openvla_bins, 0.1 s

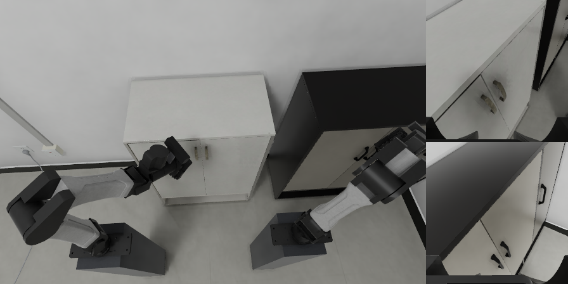R 665 25 954, 58 -28 76, 63 74 -21, 49. L -112 74 938, 59 -28 76, 64 73 -22, 48. Camera 827, -1 -50 -87

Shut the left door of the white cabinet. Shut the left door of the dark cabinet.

done
